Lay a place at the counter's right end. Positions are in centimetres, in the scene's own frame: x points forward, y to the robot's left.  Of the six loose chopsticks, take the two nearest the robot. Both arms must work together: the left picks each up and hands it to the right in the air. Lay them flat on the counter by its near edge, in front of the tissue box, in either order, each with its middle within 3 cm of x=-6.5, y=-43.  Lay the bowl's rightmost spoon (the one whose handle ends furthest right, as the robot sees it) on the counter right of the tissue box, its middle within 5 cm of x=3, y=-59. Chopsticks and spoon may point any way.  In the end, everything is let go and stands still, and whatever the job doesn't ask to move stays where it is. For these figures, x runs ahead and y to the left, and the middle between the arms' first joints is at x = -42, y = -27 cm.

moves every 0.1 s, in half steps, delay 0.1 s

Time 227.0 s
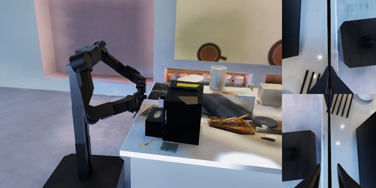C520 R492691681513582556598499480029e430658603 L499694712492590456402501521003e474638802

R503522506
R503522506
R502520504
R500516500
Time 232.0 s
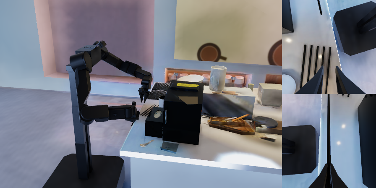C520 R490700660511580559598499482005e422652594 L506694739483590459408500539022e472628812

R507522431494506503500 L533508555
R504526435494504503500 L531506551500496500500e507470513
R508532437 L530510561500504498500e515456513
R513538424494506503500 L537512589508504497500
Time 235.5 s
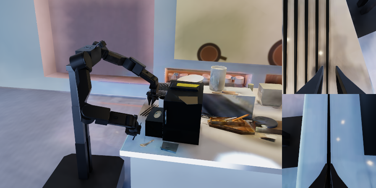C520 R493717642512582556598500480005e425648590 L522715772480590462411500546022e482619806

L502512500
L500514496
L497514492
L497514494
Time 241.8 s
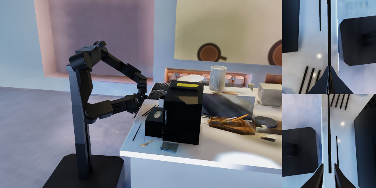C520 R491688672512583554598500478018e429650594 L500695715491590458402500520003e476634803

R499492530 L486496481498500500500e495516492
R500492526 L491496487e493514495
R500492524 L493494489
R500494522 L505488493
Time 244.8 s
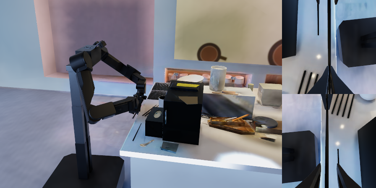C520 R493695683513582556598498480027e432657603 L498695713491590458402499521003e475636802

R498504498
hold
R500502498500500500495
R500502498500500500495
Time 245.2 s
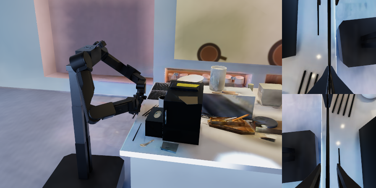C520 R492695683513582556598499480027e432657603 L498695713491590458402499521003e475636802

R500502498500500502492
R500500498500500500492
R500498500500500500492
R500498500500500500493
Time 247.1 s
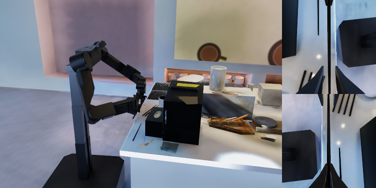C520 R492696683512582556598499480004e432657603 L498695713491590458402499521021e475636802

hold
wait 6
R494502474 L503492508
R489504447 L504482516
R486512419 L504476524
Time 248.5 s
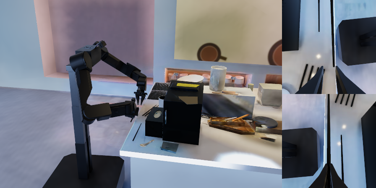C520 R488697670511580559598500482004e426651594 L499690717490590458402499521022e475632806

R495538402492506503500 L503478530
R497540406494506501500 L501480532
R497542408494506501500 L501480532
R498542414494506503500 L501482530
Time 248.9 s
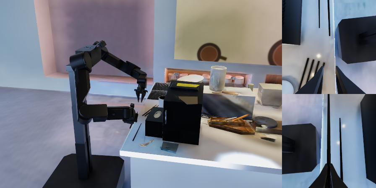C520 R487704655512580559598499482004e421647589 L500686723490590458402499521022e473628811

R500528436494504503500 L500486520
R501530450494504503500 L500486522
R502530458494502501500 L498486524
R502532460494504501500 L501486530
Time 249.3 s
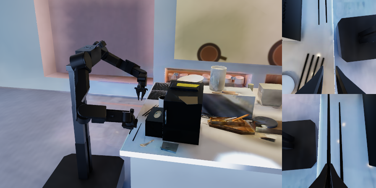C520 R487709648511581558598500482004e420646587 L500684727490590458402499521022e472626814

R503524468 L500488522
R502518478 L500488518
R502518482 L500488516
R503518486 L500490518
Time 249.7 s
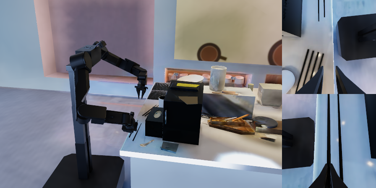C520 R487713644512581557598499481004e420646587 L500682731490590458402499521022e471624816

R503516488 L500490516
R501516492 L497490514
R502518496 L500490516
R500514498 L499492514
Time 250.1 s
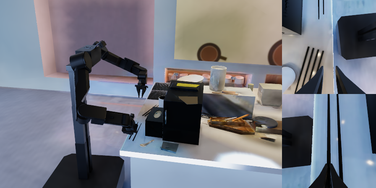C520 R487715642512582556598499480004e420646587 L500681734490590458402499521022e470622818

R500510502 L499494508
R500506502 L498496502
R500506502 L498496500
R500506502 L498496500
R500506502 L498496500
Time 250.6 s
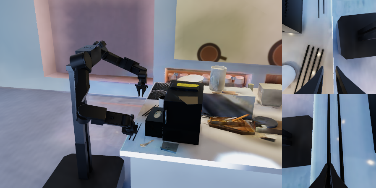C520 R487716642512582556598500480004e420647588 L500680735490590458402499521022e469621819

L498496502
hold
hold
hold
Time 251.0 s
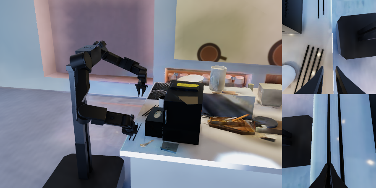C520 R487717642512582556598500480004e420647588 L500680735491590458402499521022e469621819

hold
R500500500500500500515
R500500500500500500515
R500500500500500500511
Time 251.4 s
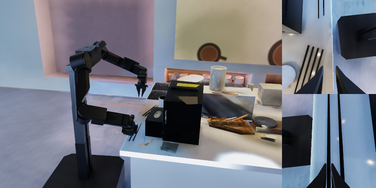C520 R487717642512582556598500480017e420647588 L500680735490590458402499521022e469621819

hold
hold
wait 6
R500486498
R500474496
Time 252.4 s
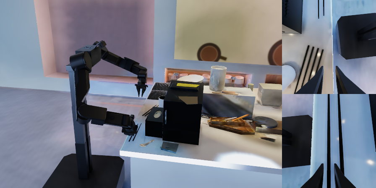C520 R487717642512583555598500480018e420647588 L500680735490590458402499521022e469621819

R501446494
R499428486
R495408464
R487394449
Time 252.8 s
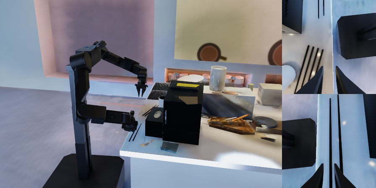C520 R486708644511581557598502480018e419644586 L500680735490590458402499521022e469621819

R481388450
R480390454
R489430469
R496470480
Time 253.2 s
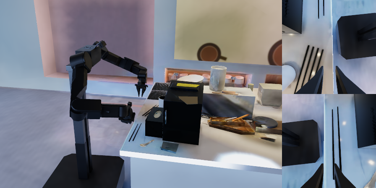C520 R482688636511582557598501480018e415633577 L500680735490590458402499521022e469621819

R503488492
R503490494
R503490494
R503490492
R504490496
R504492496
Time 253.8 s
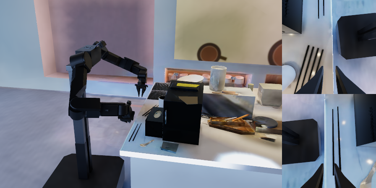C520 R482688636511582557598501480018e414631576 L500680735490590458402499521022e469621819

R501496494
R499498494
R499498494
hold
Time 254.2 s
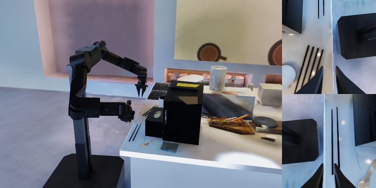C520 R482687636511582556598500480018e414631576 L500680735490590458402499521022e469621819

hold
hold
hold
hold
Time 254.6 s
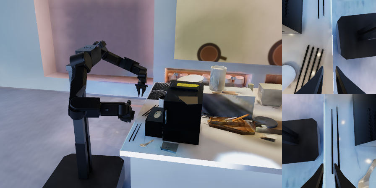C520 R482687636511582556598500480018e414631576 L500680735490590458402499521022e469621819

hold
hold
hold
hold
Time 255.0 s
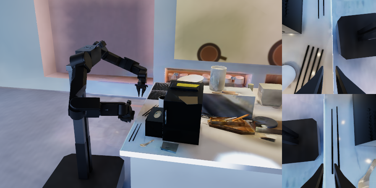C520 R482687635512582556598500480018e414631576 L500680735490590458402499521022e469621819

hold
hold
hold
hold
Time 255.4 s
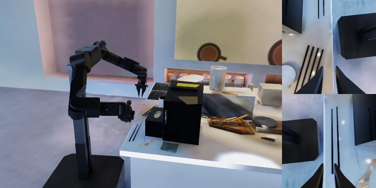C520 R482687635512582556598500480018e414631576 L500680735490590458402499521022e469621819

done
